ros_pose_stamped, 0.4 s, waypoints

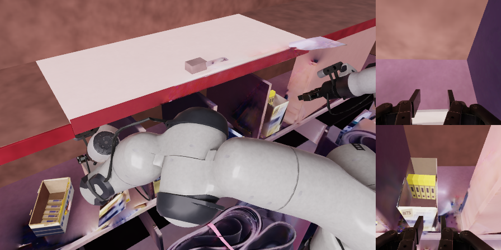R 451 -301 240, 77 -5 -64, -5 -100 1, 29. L 793 523 113, 70 -5 -71, -5 -100 2, 44. Camera -31 690 875, 62 -47 -63, -61 -80 0
right_pose: {position: {x: 0.4513, y: -0.3009, z: 0.2403}, orientation: {x: 0.905, y: -0.023, z: 0.424, w: 0.015}}
right_gripper: {position: 0.0293}
left_pose: {position: {x: 0.7931, y: 0.5234, z: 0.1133}, orientation: {x: 0.926, y: -0.020, z: 0.377, w: 0.017}}
left_gripper: {position: 0.0443}

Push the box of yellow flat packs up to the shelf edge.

right_pose: {position: {x: 0.4529, y: -0.2989, z: 0.2413}, orientation: {x: 0.904, y: -0.024, z: 0.427, w: 0.012}}
right_gripper: {position: 0.0296}
left_pose: {position: {x: 0.7821, y: 0.5241, z: 0.1123}, orientation: {x: 0.931, y: -0.023, z: 0.364, w: 0.011}}
left_gripper: {position: 0.0438}
